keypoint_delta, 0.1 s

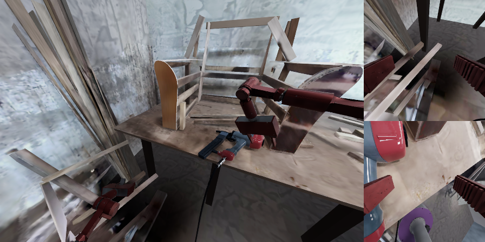R 415 381 476, 54 84 -2, 57 -39 -73, 92. L -393 801 522, 1 66 75, 100 2 -2, 92. Base. Head 0 28. Camera 512, 0 48 88, 100 0 0

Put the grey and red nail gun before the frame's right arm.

R500500500502499496497502503 L500500500500500500500500500 B509504505 E500501
